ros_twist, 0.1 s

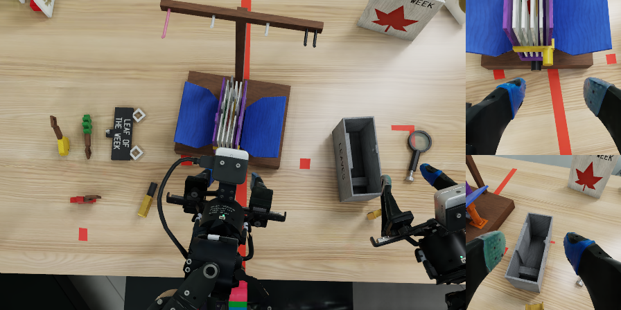R 248 -234 189, 89 27 -37, 28 -96 -1, 51. L 253 8 128, 68 -11 -72, -15 -99 1, 54. Camera 132 7 822, 22 0 -98, 1 -100 0

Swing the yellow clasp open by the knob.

right_twist: {linear: {x: 0.000, y: 0.000, z: 0.000}, angular: {x: 0.00, y: 0.00, z: 0.00}}
right_gripper: {position: 0.052}
left_twist: {linear: {x: 0.000, y: 0.000, z: 0.000}, angular: {x: 0.00, y: 0.00, z: 0.00}}
left_gripper: {position: 0.055}
